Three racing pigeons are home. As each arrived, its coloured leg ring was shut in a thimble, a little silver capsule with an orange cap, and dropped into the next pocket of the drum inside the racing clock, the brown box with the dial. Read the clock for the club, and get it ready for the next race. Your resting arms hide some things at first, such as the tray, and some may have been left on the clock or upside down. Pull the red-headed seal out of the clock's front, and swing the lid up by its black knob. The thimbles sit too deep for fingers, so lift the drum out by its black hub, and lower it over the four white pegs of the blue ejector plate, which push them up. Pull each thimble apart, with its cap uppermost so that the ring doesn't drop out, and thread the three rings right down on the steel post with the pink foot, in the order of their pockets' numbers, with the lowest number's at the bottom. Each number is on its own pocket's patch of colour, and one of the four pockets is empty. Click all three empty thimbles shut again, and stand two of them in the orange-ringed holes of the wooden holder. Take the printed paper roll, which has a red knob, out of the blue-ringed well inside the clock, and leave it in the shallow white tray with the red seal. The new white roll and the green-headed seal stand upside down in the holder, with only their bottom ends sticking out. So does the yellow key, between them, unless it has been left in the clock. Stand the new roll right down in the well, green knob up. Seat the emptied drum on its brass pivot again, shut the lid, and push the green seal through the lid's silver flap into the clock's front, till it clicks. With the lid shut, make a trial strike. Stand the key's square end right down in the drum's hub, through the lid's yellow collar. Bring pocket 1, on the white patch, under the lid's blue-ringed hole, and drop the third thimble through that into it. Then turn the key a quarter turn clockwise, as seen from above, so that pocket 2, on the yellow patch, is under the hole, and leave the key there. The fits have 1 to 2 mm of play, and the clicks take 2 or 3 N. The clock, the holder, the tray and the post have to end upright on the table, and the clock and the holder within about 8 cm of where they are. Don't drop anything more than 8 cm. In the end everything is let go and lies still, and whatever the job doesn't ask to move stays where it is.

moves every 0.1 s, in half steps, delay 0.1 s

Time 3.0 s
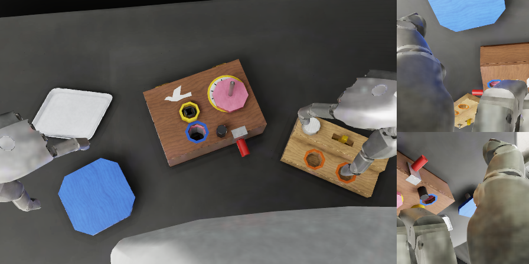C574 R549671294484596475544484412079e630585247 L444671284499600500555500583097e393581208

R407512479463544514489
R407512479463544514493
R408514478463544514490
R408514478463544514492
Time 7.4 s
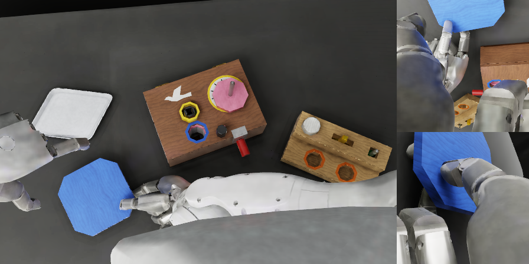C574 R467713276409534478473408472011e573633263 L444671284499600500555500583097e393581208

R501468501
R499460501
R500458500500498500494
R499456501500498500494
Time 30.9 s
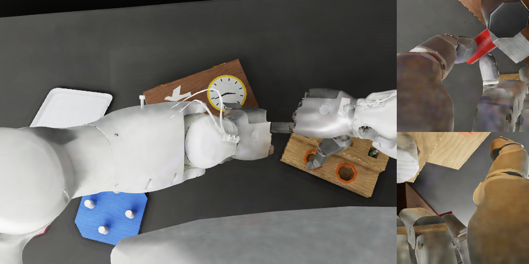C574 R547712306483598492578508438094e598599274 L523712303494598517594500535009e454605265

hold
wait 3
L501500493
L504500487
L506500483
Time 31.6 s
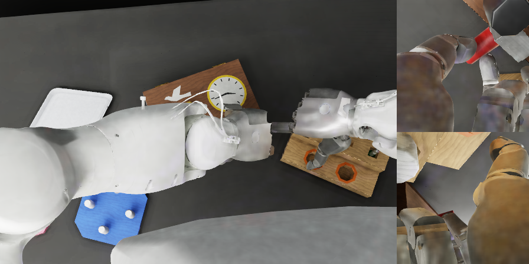C574 R547712306483598492578508438094e598599274 L523712301494598517594500535009e454605265

L507500479
L507500479
L507498479e487508496
L507498479e486510494
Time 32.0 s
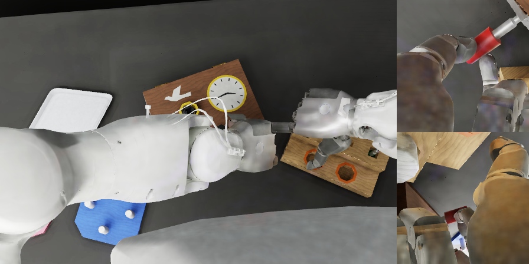C574 R547712306483598492578508438094e598599274 L525712296494598518594500534009e453605265

L507500479
L506500489
hold
hold
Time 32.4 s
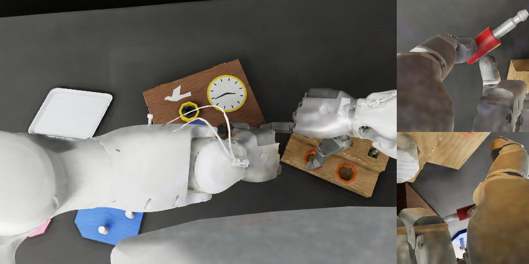C574 R547712306483598492578508438094e599598274 L526712293494598517594500534009e451604264

hold
R507488496 L501474501
R514478492 L500448500
R518466493 L496440504
R517456497 L494442506500496500493
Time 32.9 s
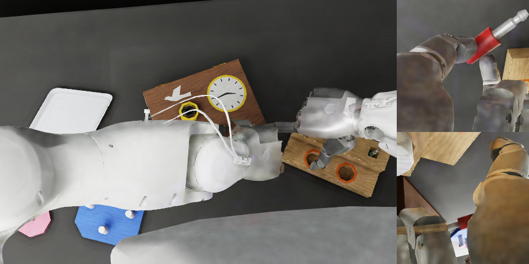C574 R549708305482598492578509438094e601594273 L526703293494598517594500534009e448600265

R521444502 L484452507500490500493
R527436499 L476464510500486500493
R533424493499504496487 L460478514500486500493
R538416488497508494487 L445488518500488500493
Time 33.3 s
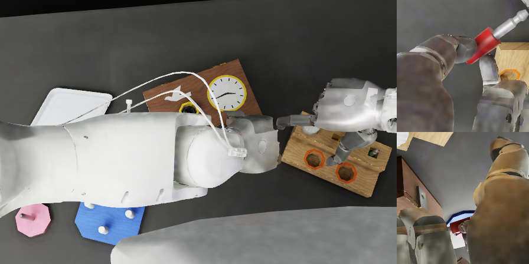C574 R554694304484598491577507437088e609582268 L521695295492598517591500542009e441594264

R543408489497508494481 L415494527500486500493
R545402486494508494486 L389498536500486500493
R535420490496508496488 L379498537500484500493
R524440493499506496494 L382498537500484500493
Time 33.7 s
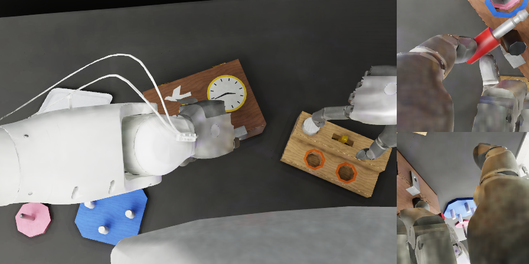C574 R563675301487598488573502432063e618569259 L499695301490598516586500551009e430590259

R511470494 L382498537500484500493
R503492500e509502492 L381498536500484500493
Re506506497 L381500536500486500493
R501502496 L382500537501486499493
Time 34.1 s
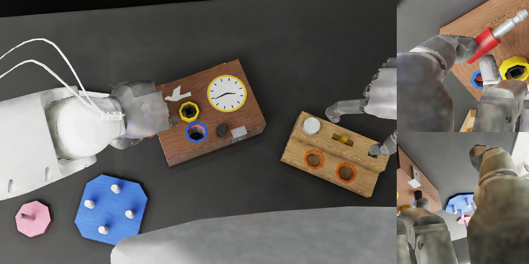C574 R565671301488599488572501431061e621565254 L473695309488598514579501561009e419588252

L382498537501484499493
L382498534500484500493
L388500531500484500493
L394500531499486499493
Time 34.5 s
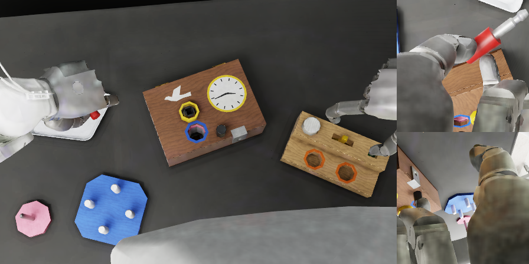C574 R565671300488599488572501431061e622565254 L445694318487598513571500571009e414590248

L423512522499486499493
L455524514500486500493
L474534508500488500493
L484542504500490500493
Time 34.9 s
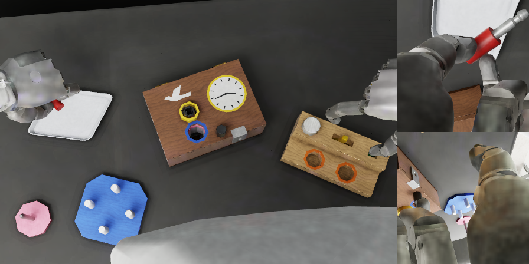C574 R565671300488599488572500431061e622565254 L434700321485598512563500577009e414595247

L494544500
L503544500
L504524501
L504506499
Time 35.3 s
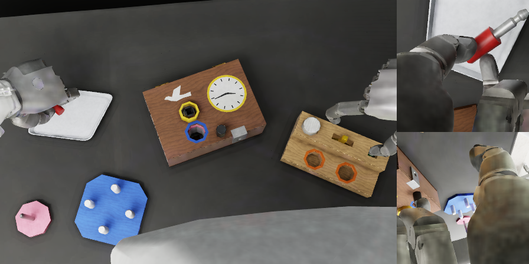C574 R565671300488599488572500431061e622565254 L434707321485598511563501578009e417600249

hold
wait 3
L500518500
L500536500
L503542497499498499493
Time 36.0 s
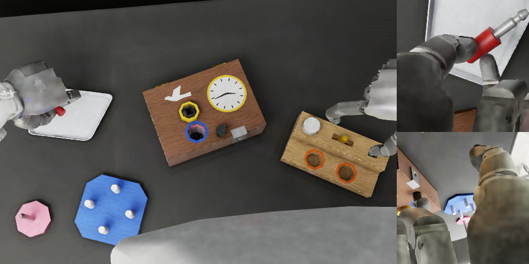C574 R565671300488599488572500431061e622565254 L434711321485598512562500578009e419603249

L503540497
L503532497
L504524499
L503512500500500500519
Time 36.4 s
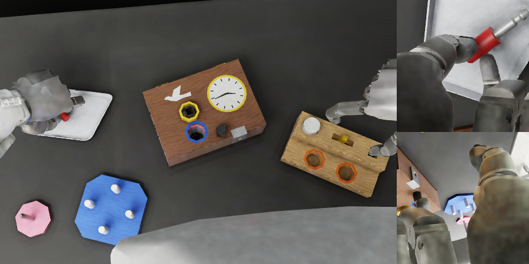C574 R565671300488599488572500431061e622565254 L434718321485598511561500579009e422609250

L504504499500500500519
L500500500500500500513
hold
hold
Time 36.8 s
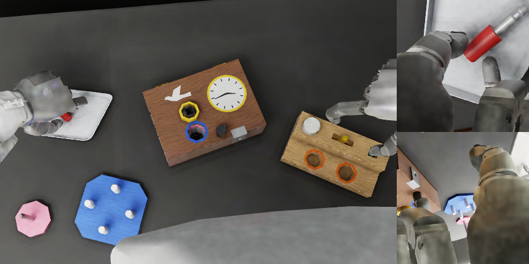C574 R565671300488599488572500431061e622565254 L434718321485598511561500579023e422609250

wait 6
L500486500
L500472500
L497458503
L499450501
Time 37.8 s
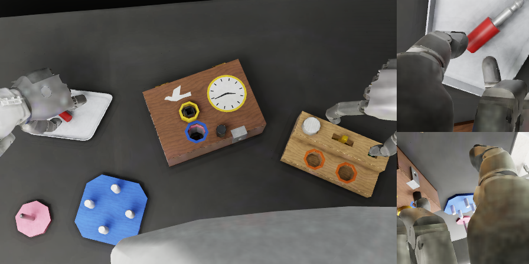C574 R565671300488599488572500431061e622565254 L435713321486598511562500579023e420605249

L501452501501498499500
L504456501
L523450497500496492500
L540442495500494486500
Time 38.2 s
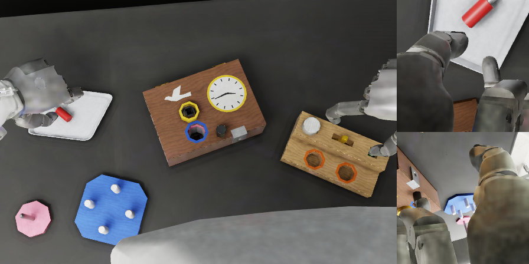C574 R565671300488599488572500431061e622565254 L439701320490599511560497580023e415596247

L567462491499492487500
L592484488499492487500
L610492484499492484500
L618492483499492484500
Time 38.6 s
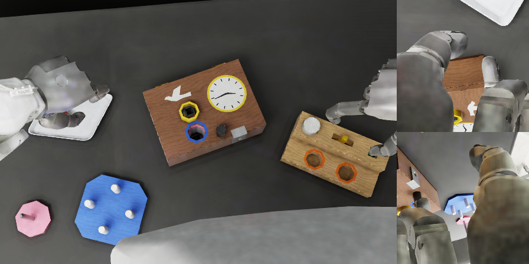C574 R565671300488599488572500431061e622565254 L457697318499600510555492583023e414594247

L619494481499492484505
L620496480497492483505
L620496480497492483500
L622496481499492484500
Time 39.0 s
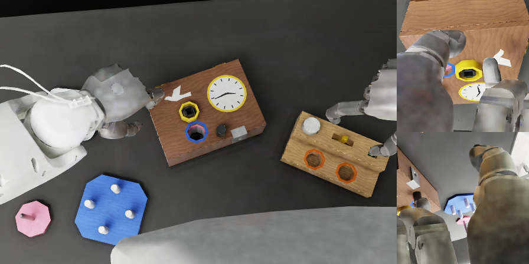C574 R565671300488599488572500431061e622565254 L486695314513599509547486587027e420597252

L619496481499492484500
L616496479497494486500
L596496481497494489500e544514524
L577498487499496490500e537512520
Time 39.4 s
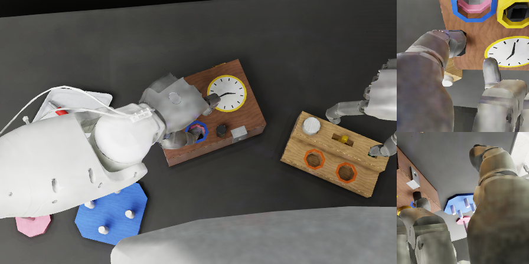C574 R565671300488599488572500431061e622565254 L509694310522597508541483590027e426601256

L540498495500498494500
L511500497
hold
hold
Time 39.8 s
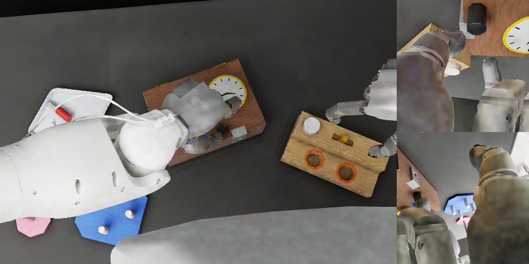C574 R565671300488599488572500431061e622565254 L512694309523597509540482590027e430603257

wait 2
L500514500
L500528500
L501528499
L503522497
L501524499
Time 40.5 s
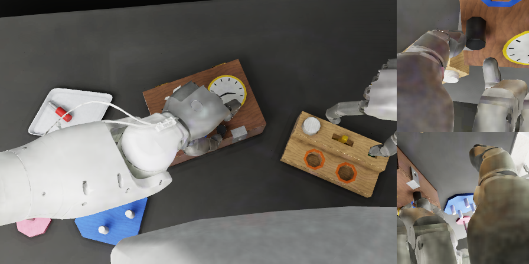C574 R565671300488599488572500431061e622565254 L512700309523597509540482590027e432606257

L501526499
L501516499
L501504499
L500500500501502501482
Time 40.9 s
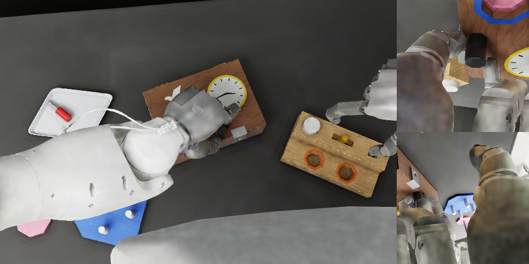C574 R565671300488599488572500431061e622565254 L512703309523597509540482590023e433608257

L500500500501502501482
L500500500500500500494
hold
hold
hold
L500498500500500500506
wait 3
L499486504491500503500
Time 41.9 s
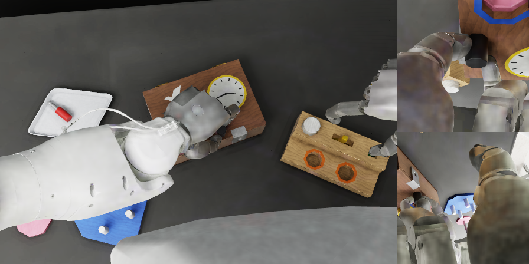C574 R565671300488599488572500431061e622565254 L512703309523597509540483590017e433607258

L499472507483498505500
L497466511480498505500
L496464513480500505500
L496464516480500505500
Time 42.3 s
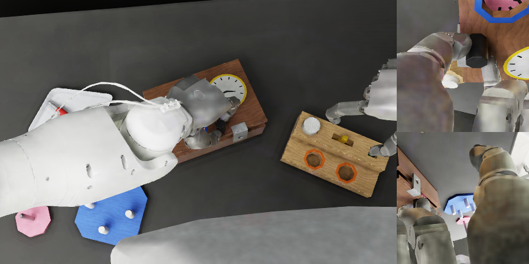C574 R565671300488599488572500431061e622565254 L511696311518598491540501592017e433602259

L496466518479500507500
L494464523479502507500
L493462527479504507500
L493466527479504507500
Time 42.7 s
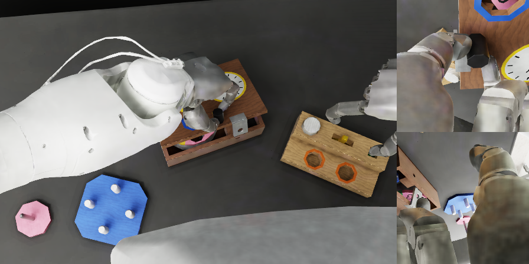C574 R565671300488599488572500431061e622565254 L510689314513596476541517590017e436597261

L493470527480504505500
L493472527482504504500
L491474528480504505500
L491476528480506505500
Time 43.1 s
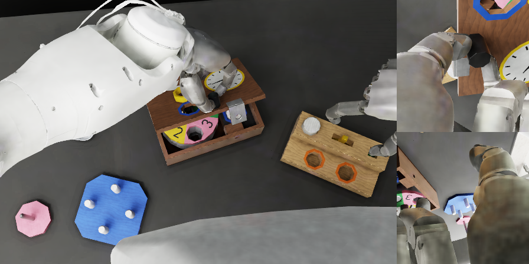C574 R565671300488599488572500431061e622565254 L508683320509591460543533584017e443595264

L493480527483506505500
L498490516491504503500
L501498504
L501498501501500499515
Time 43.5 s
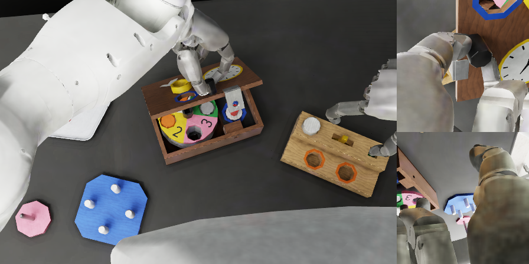C574 R565671300488599488572500431061e622565254 L507681323506588452544541580019e450595266

L501498501501500499515
L500500503500500500507
hold
hold
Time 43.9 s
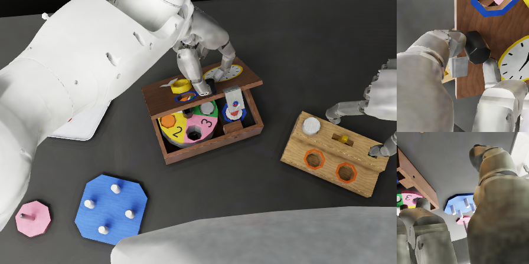C574 R565671300488599488572500431061e622565254 L507680324506588453544540580027e450595266

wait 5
L499484507
L497466517
L498462513503496497500
L499466501504494496500
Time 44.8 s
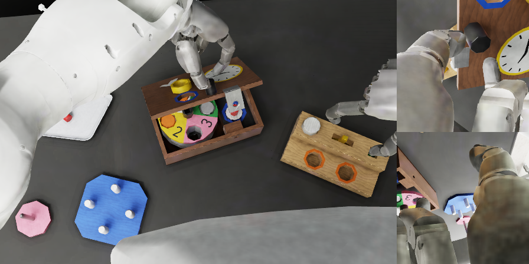C574 R565671300488599488572500431061e622565254 L507675325507588453544540581027e447593266

L494466486509486492500
L495464472513480487500
L486476455519470482496
L485490439523462478500
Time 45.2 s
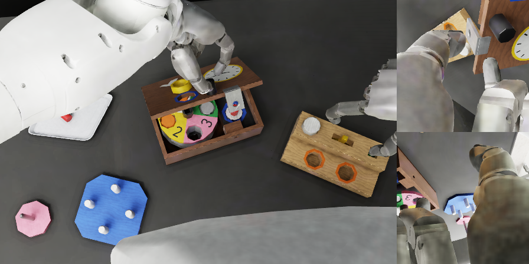C574 R565671300488599488572500431061e622565254 L507669318522591464535527590027e432590259

L481504429526458475493
L482510422527456473495
L484546438520464478500
L489580455516472482500
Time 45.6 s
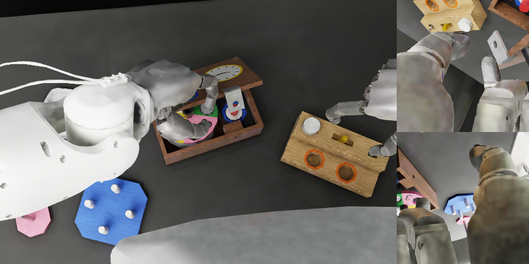C574 R565671300488599488572500431061e622565254 L504673304545589492509504599020e414594247

L496568473509484492500
L499546487501492496500
L500540497
L499544499
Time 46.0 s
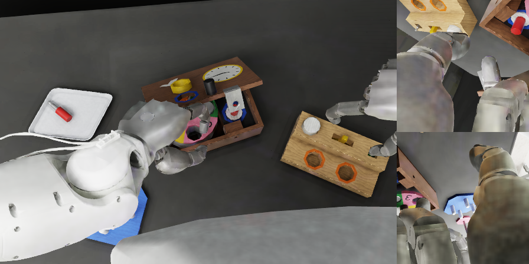C574 R565671300488599488572500431061e622565254 L503687300550587499501500600020e414602245

L501522499
L501504499
hold
hold
